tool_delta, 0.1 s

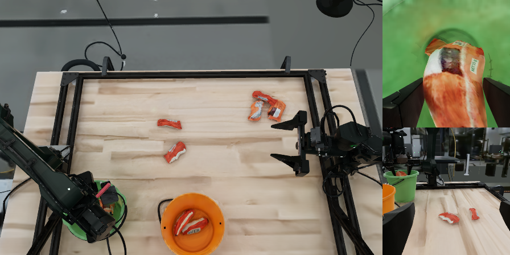R 234 835 314, -100 -1 9, 9 -3 100, 80. L -264 921 140, 2 100 4, 38 3 -93, 52. Camera 1040, 0 92 39, 100 0 0

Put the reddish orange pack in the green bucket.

R500500500 L499501513500498501459
